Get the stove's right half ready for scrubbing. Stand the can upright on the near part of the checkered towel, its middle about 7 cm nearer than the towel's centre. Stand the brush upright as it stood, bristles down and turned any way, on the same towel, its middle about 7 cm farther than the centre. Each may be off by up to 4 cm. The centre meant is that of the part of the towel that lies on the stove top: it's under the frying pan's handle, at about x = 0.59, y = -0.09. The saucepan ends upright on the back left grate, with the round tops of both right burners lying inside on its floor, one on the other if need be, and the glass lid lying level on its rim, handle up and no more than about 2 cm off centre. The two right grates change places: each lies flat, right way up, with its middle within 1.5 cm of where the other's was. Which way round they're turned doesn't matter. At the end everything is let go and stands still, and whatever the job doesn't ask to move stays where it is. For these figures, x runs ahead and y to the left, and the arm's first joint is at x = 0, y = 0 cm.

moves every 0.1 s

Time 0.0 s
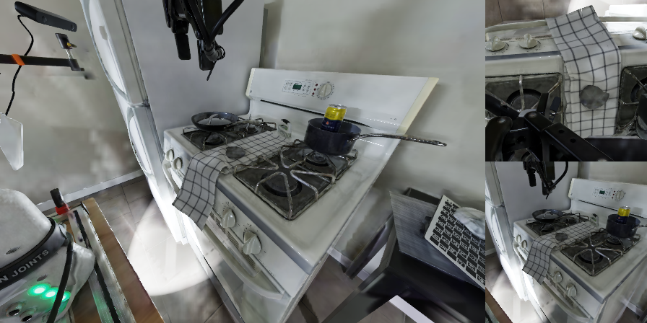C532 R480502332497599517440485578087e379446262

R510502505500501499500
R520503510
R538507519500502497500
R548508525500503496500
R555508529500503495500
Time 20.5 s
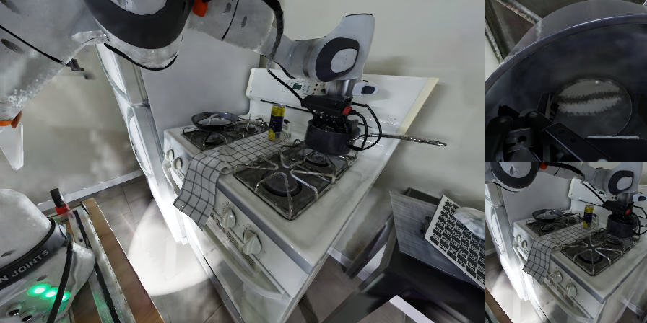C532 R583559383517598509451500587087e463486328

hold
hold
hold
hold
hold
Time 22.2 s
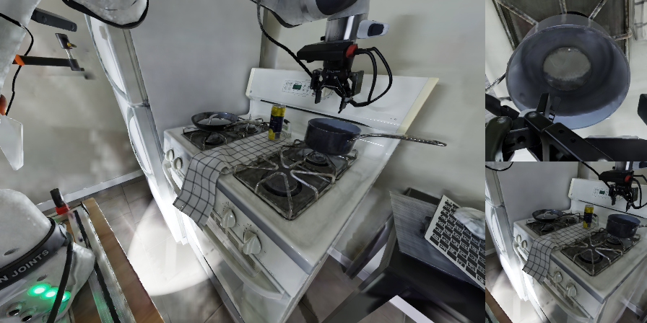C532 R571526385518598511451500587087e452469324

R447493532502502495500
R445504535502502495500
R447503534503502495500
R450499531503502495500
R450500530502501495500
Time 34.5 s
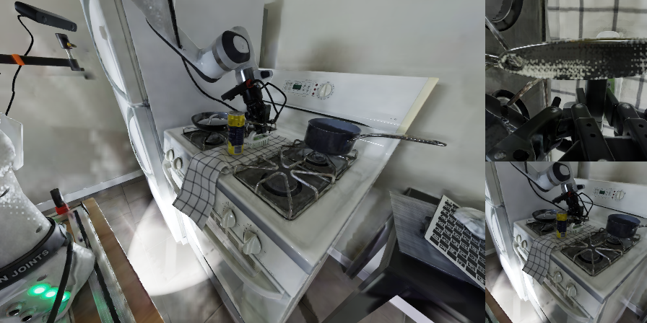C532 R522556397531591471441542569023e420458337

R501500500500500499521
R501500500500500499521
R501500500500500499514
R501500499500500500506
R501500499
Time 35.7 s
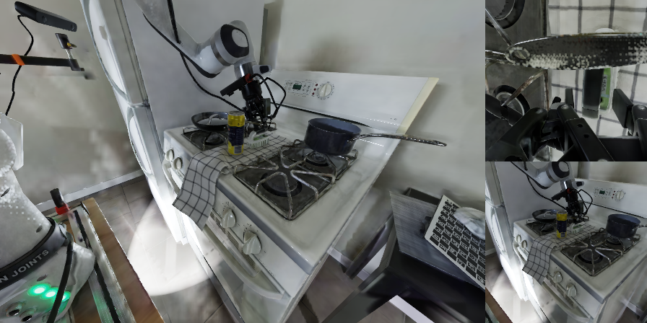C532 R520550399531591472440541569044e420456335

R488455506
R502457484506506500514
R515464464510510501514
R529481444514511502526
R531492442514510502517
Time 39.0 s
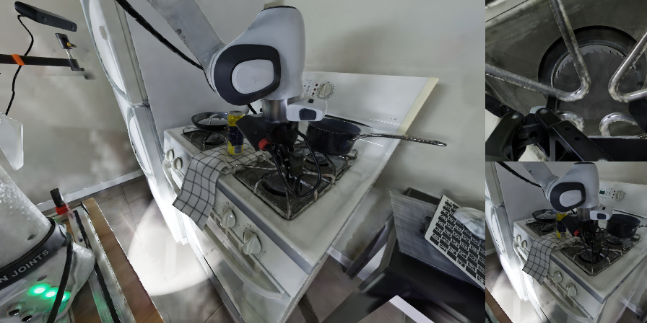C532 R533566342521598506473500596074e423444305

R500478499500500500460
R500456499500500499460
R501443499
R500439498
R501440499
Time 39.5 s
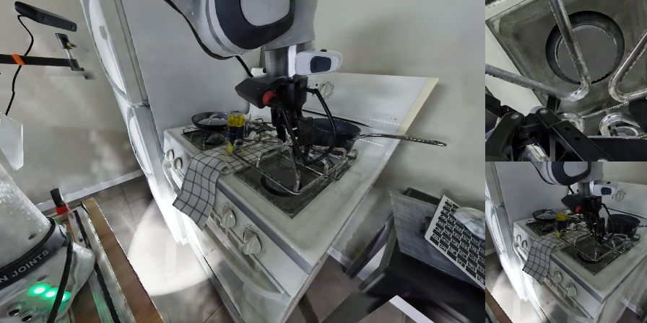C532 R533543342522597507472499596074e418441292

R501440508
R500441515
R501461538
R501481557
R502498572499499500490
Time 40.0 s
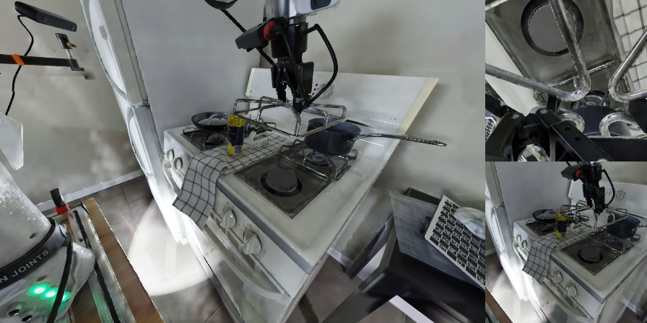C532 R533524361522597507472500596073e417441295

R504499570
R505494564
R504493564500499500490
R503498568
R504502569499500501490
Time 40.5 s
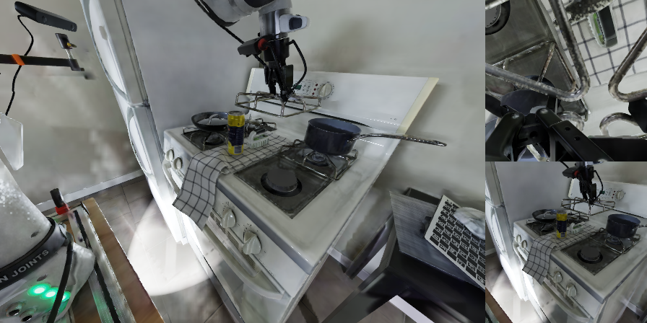C532 R533525397521598506470500595073e424450321

R509512563498500502490
R512520560497500504490
R519529550498500504490
R522530545499500504490
R525527533501501502490
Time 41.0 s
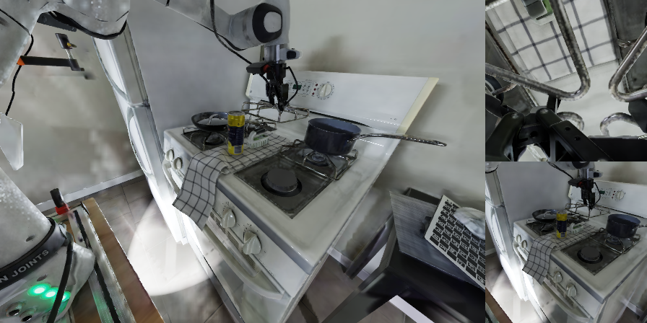C532 R539541424514599503469501595073e439473343

R526525526503501501490
R521527519506501501490
R516530515507500503490
R508527507507500503490
R503524503507500503490
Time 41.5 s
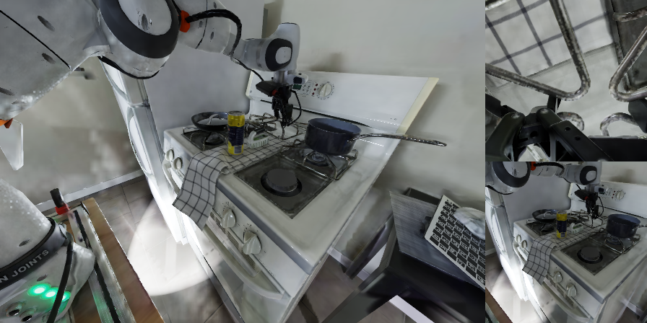C532 R547558432509599513470491595073e450490346

R499515500505500502490
R499508500
R501502500
R501503500
R501503500500500499515
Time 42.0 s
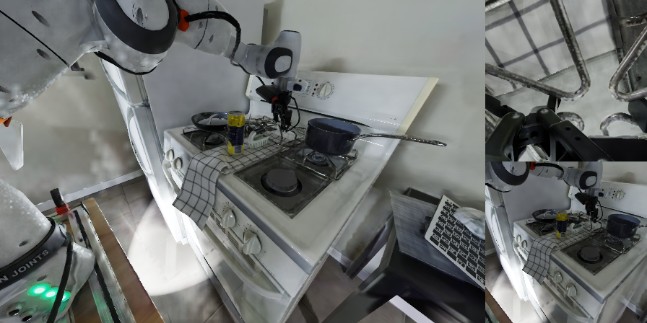C532 R546561432508598516470487594073e449488345

R501503499500500499515
R501503499500501499515
R501502499500501500509
hold
R501499499
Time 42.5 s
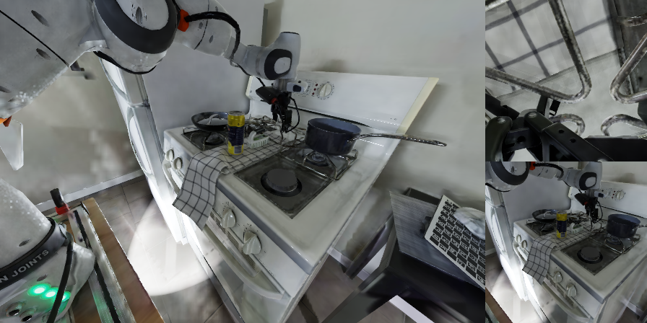C532 R547562432508598517470487595087e449487345

hold
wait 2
R500488497
R498477495
R498460487499501500500
R500454481498502499500
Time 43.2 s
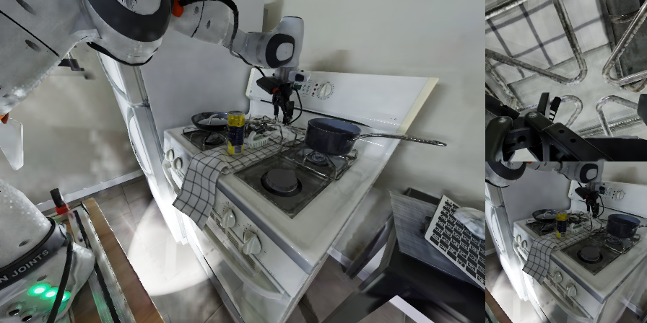C532 R547550429509598516471487595087e448482343

R508456466497507498480
R514461455496510497480
R520468444496512497464
R522472441496513497474
R524483439496512497473
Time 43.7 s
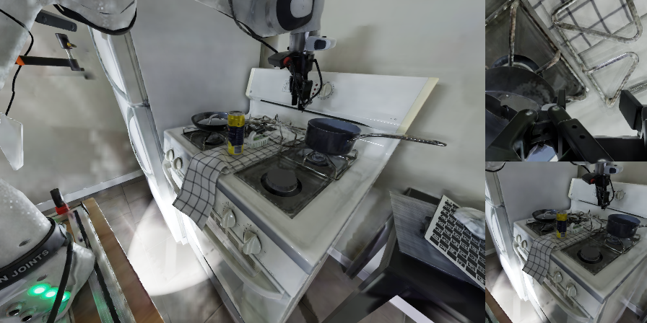C532 R556531403516598508490494599053e445470335

R525490439496511497482
R527499441497510497490
R527504441497509497500
R526508444498508498500
R525509446498507498500
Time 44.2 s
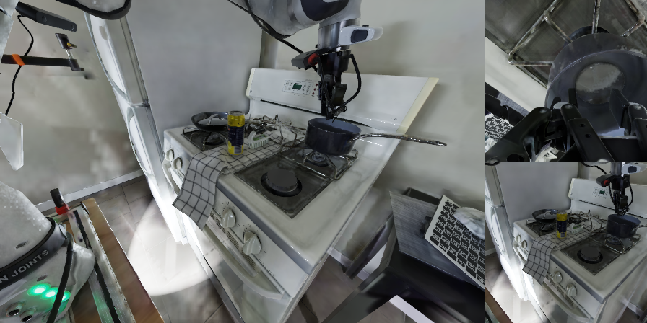C532 R571532373521598500508499600038e446465328

R519506459498505498500
R514504469498504498500
R505501488
R501500496
hold
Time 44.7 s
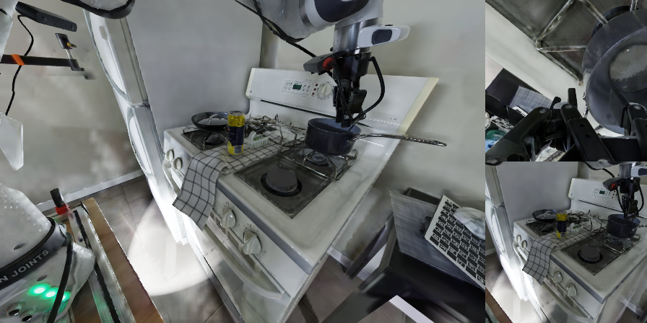C532 R576533362522597497513500599038e448465326

hold
hold
hold
hold
hold
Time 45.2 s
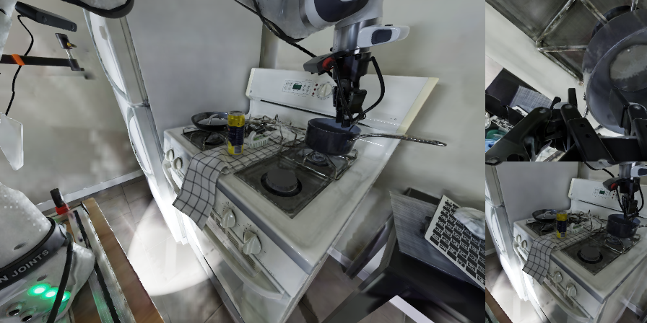C532 R576533362522597497513500599038e448465326

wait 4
R503510500
R505520499
R507528500
R508528501
R506521501
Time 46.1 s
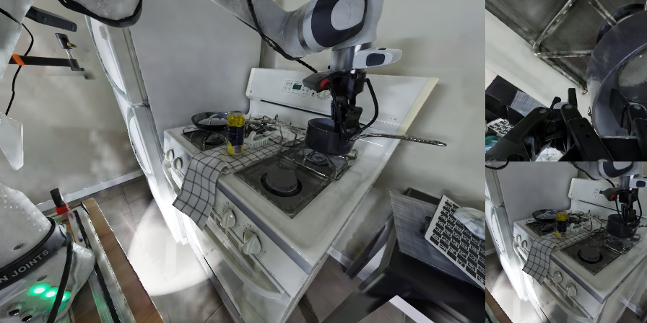C532 R578544362523597496513501599038e449468327

R506518500
R503510500501499501461
R502504501501499501461
R501499501501500500464
R500500502501500500473
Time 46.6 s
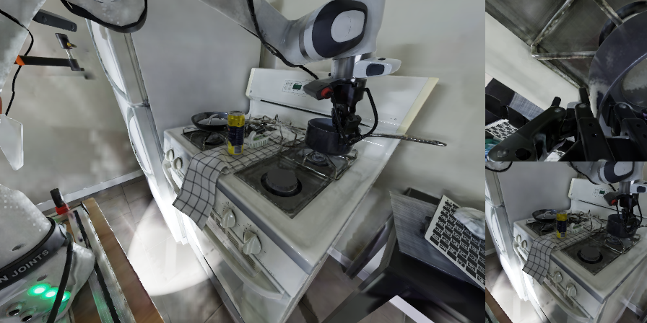C532 R579547361523597497513500599013e451469327

R500501501501500500483
R500501500500500501491
R500501500500500501495
R500500500500500501495
R500501500500500500495
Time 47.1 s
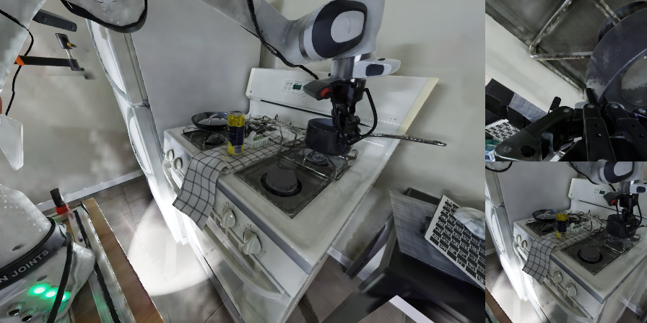C532 R579547362522597497513500599005e451469327

hold
R500489500
R500478500
R493463508500501500495
R487455515501502500495
R472467530501505500495
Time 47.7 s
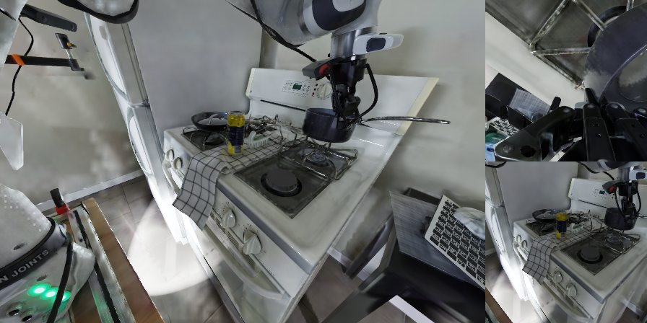C532 R574534366522598497515500599005e447466327

R462483539500507500495
R455496545499507500495
R456496546500507499495
R458494543501508499495
R458494542501508499495
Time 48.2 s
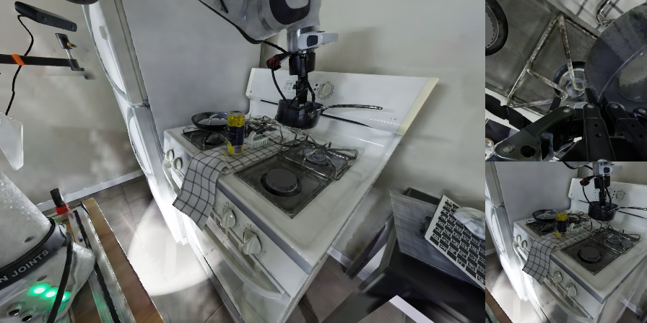C532 R551533389521598493529500596005e435460331

R457495544500508499495
R456495545500508499495
R457494544500508499495
R458494544500507499495
R459494545500507499495
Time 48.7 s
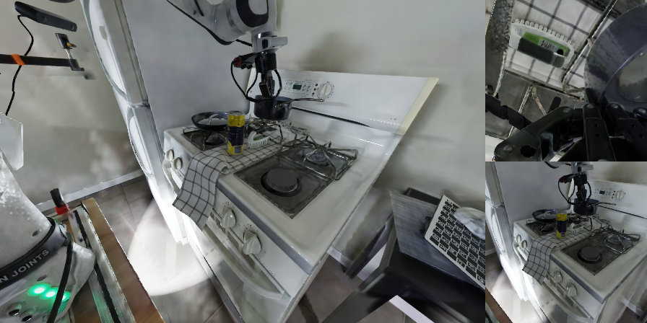C532 R526533413520597490542501591005e426460337

R458495546500508500495
R458495546500508500495
R458494546501508500495
R458494547501508499495
R458495546500508499495
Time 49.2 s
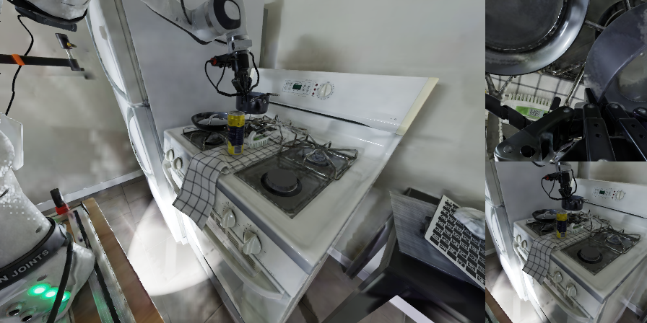C532 R502533436519597487555500584005e421467346

R471508534500505500495
R483520523501503500495
R499527506
R503524502
R501514501
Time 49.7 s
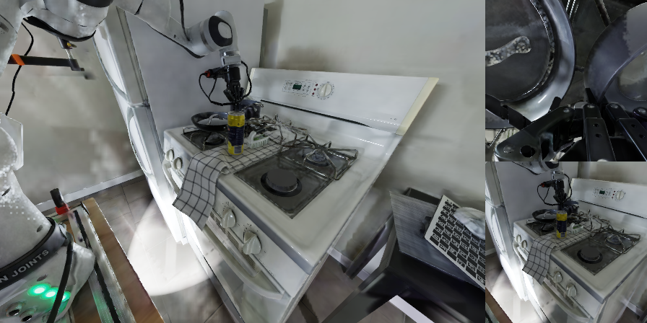C532 R496545444518597486558500581005e419472352

R501507502
R500503500
R500504500
R500503500500500500529
R500502500499500501529
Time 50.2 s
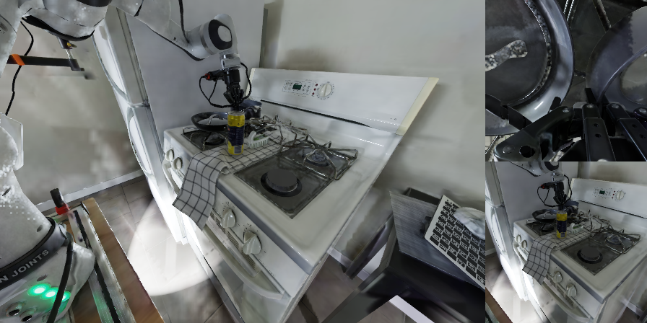C532 R495547444519597487558500581010e419472352

R500501500500500501527
R500500501500500500519
R500501501500500500510
hold
hold
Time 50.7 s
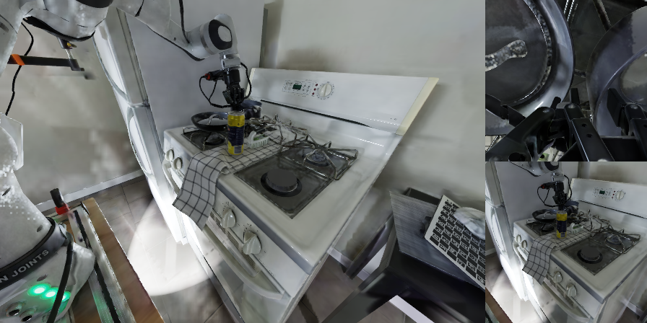C532 R495547444519597487558500581034e419472352

hold
R498489501
R496477503
R496460502500499501500
R499452500500497501500
R522466481500490501511
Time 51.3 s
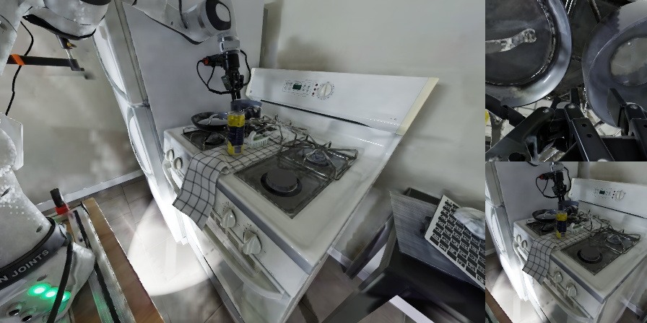C532 R495531444519597487555500584035e421471350

R541485464500484500511
R555504452500481500519
R553507454501480500510
R550507457501480500519
R552507456501480501511
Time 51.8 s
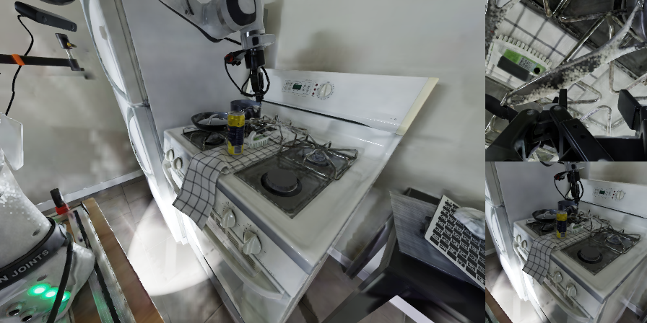C532 R520530423522597494526500597055e425461339

R552507455500480501519
R552507457501481500511
R550512459501482500516
R549517459501483501510
R548524462501486501512
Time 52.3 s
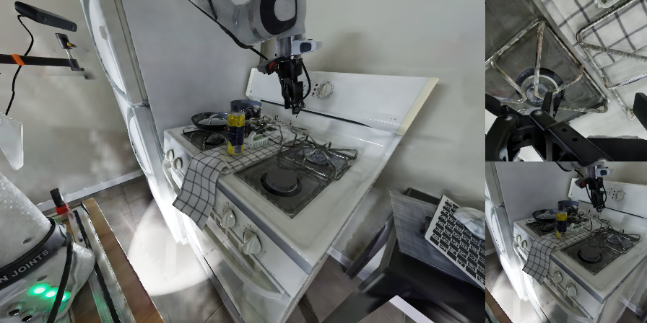C532 R551537396522598501490501599081e437460330

R549530466501488500505
R544535471501490500506
R540536474501492500500
R530528482501494500500
R522522488501496500500
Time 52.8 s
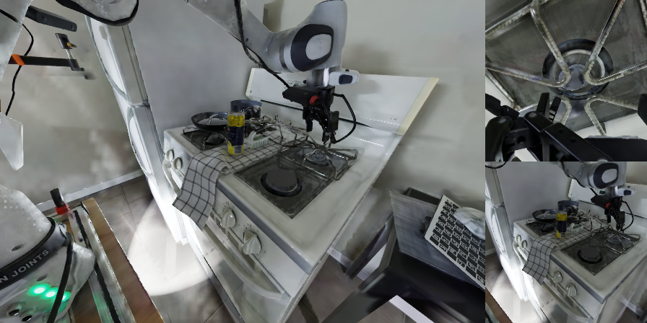C532 R571554381522597505475501597087e449469329

R509509498
R503502500
R499498503
hold
hold
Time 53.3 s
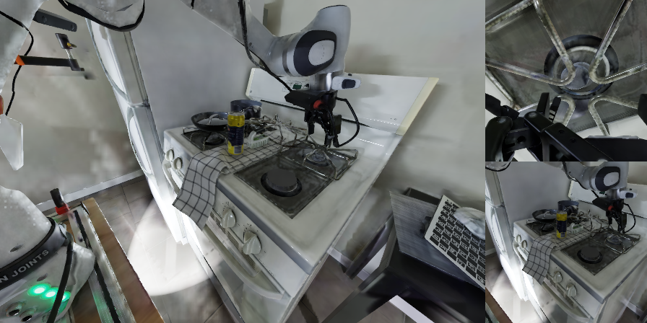C532 R572556381522597506474500597087e451471329

hold
R503508498500497500500
R506516496500494500500
R509523497501495500500
R509523499501497500500
R506517503
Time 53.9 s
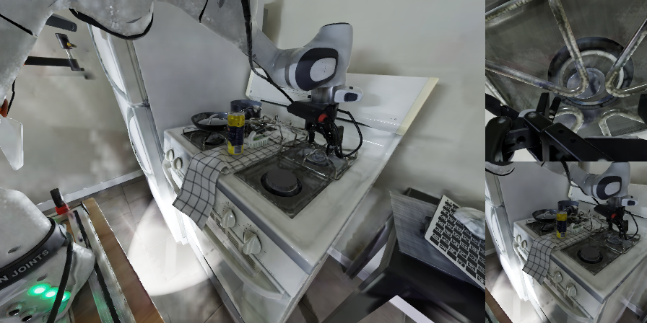C532 R575564380521597507468500595087e454474329

R504514503
R503509502500499500468
R502503501500499500468
R501499501501500500471
R500500500500500500481
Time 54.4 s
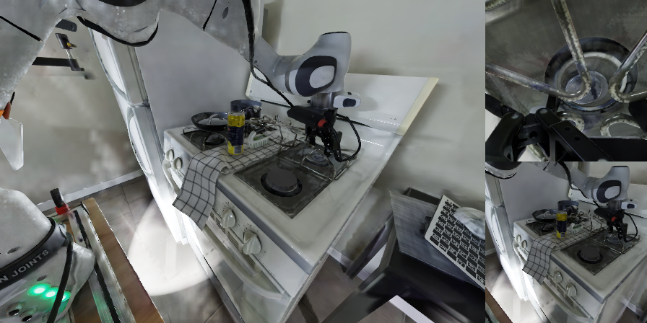C532 R576567380521598507467500594074e455476329

R501500500500500500482
R501500500500500500482
R500490495500500500460
R499480491500500500460
R482479477500501500460
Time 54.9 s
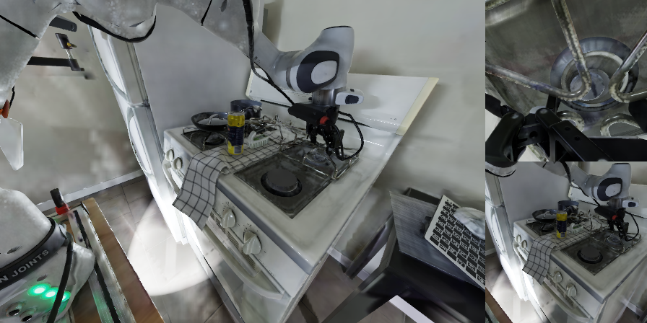C532 R575563378521598507468500595074e453473328

R465486466
R451497459
R452499460
R454497460501501499490
R455496460
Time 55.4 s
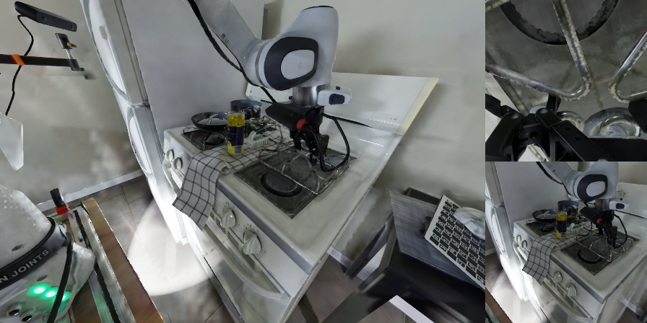C532 R554562360520598507469500595073e438454317

R455496461
R455497463500501498490
R466502472
R477508480
R493510492
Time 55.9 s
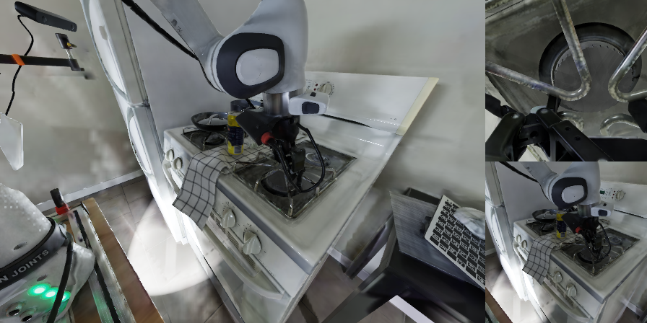C532 R533564342521598507470500595073e424443302

R500509498
R503504501
R503503501
R503503501500500500515
R503503501500500499515
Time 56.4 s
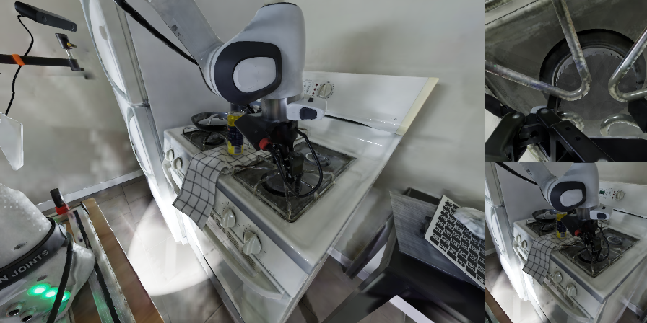C532 R533566342521598507470500595073e425444302

R503503501500500499515
R503502501500500499513
hold
hold
hold
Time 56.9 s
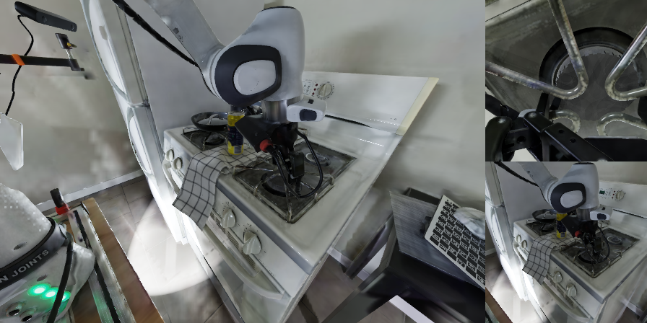C532 R533567342521597507470500595087e425444303

hold
R498488499
R496476499
R507466510499499501494
R520468521499497503494
R541487536498496504487
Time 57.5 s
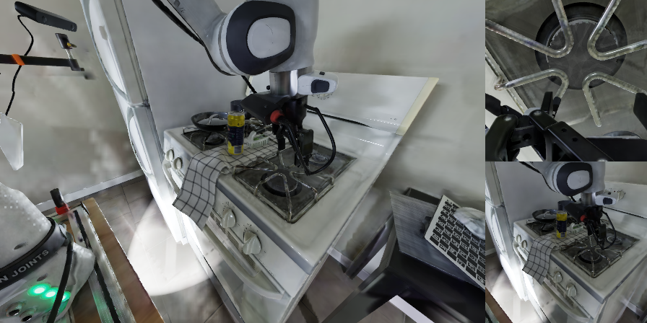C532 R538554348519598507467500595080e426445303

R550503543498495505492
R555509544498495505486
R554503543498495505492
R551498540498495505486
R548501538498495505492
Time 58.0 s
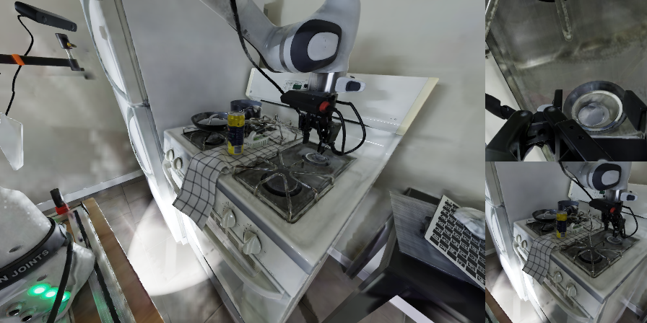C532 R564557370511599504459501591060e448464323

R530502524499497503495
R522500516500498502500
R519497515500498501500
R515499512
R507503504
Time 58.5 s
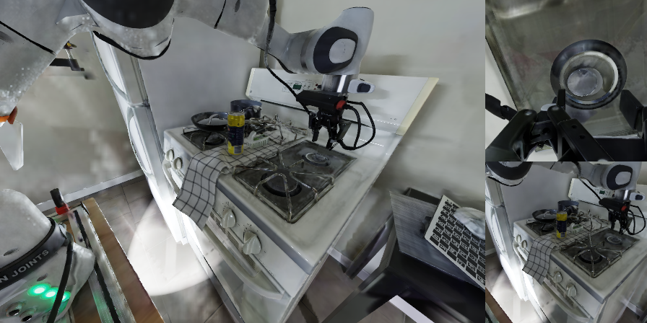C532 R574558379508600503455500589058e460481328

R500499498
R499495499
hold
hold
hold
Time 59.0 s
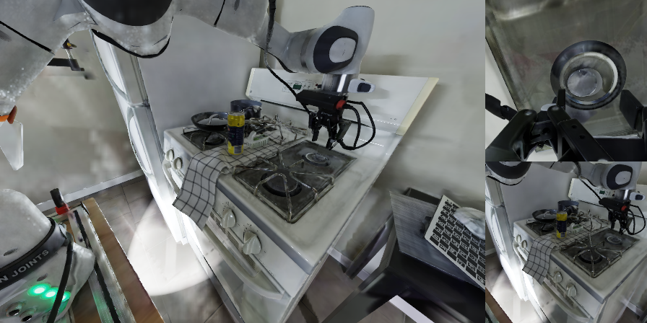C532 R574558379508600504455500590058e460481328

hold
R502511500
R504523502
R505532503
R505530504
R504520502
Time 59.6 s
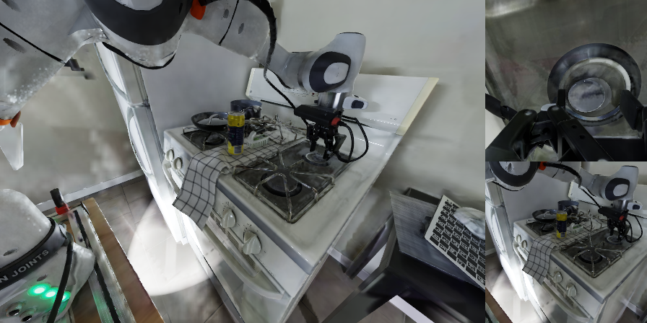C532 R575570379508600503456501590058e462485329

R503514501
R502508501501500500466
R501503501501500500466
R500499501500500500469
R500499500500500500478
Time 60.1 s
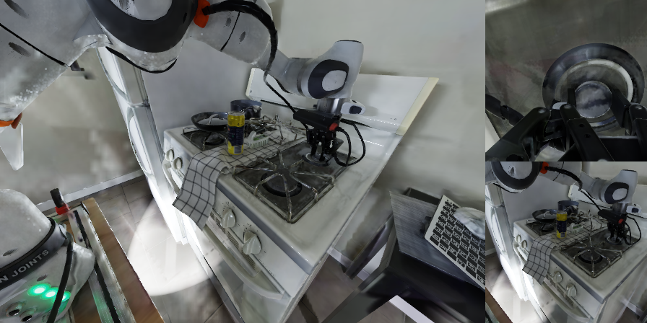C532 R576573380508600504455500590040e462487329

R501500497499500500484
R501500497500500500484
R501500497500500500484
R501500497
R501500497
R501500497
R501500497
R501500497
R501500497
R501500497
R501500497
R501488497
R501476497
R496456504
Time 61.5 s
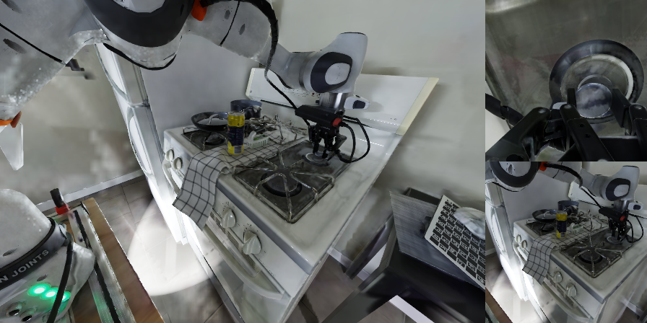C532 R576566379508600504455500589040e461484329

R488447514500498500490
R472455534501496499490
R462466544501495498490
R455474550502493497490
R456475550502493496490
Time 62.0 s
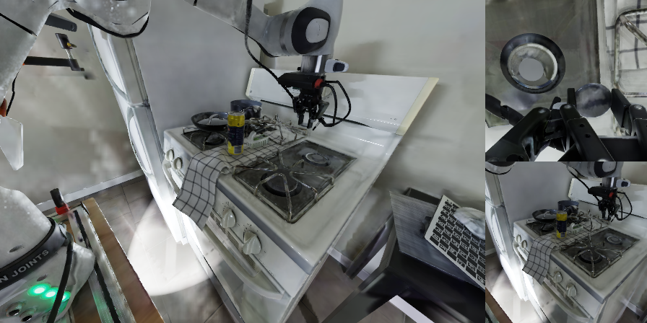C532 R560545398511599508446499584040e451473331

R456476549502493496490
R456476549502494496490
R455479551502494497490
R455481550502495498490
R456485550501496498490
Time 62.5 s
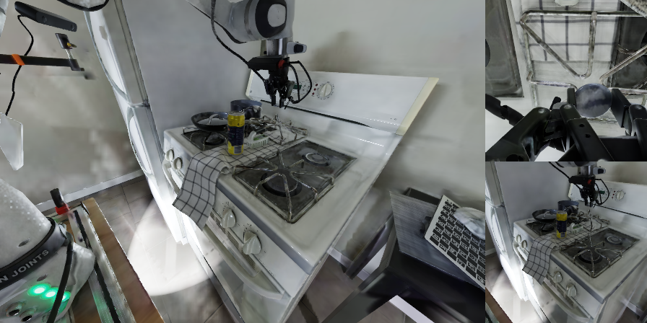C532 R537534424515598513437500577040e438465335

R455487550501497498490
R454491550501498499490
R454493549
R458498547500500499490
R459500547
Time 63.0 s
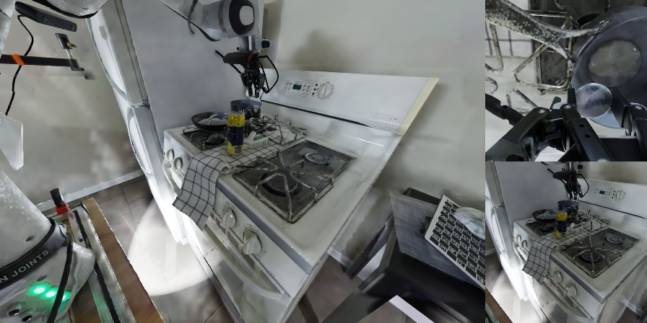C532 R513530449517597515434500575040e432468342

R467501536
R476499527
R491498512
R497499505
hold
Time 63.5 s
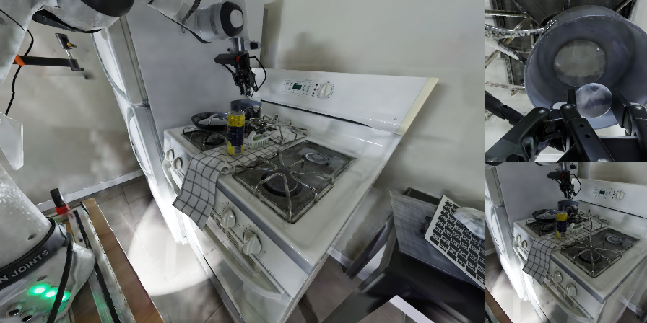C532 R505530458517597515434500575040e430472347

R498500501
R497500502
hold
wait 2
R500512503
R501524505
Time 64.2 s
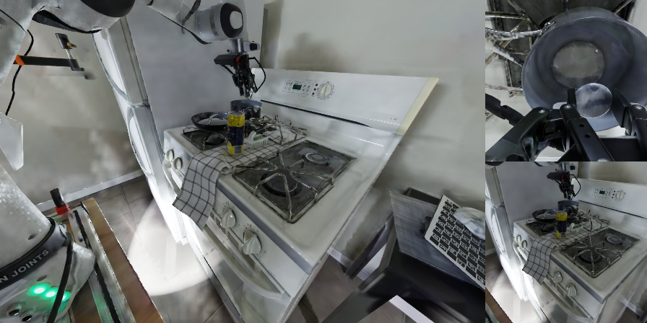C532 R505533459517598514434500575040e430473348

R504536507
R506538507
R506537507
R506537507
R506530506
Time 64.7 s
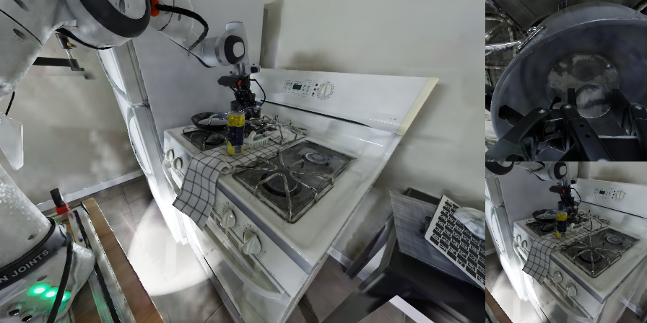C532 R507553462517597514434501576040e432479351

R504522505
R502508503501499501514
R500502502500499501512
R501499501500500500512
R500500501500500500505
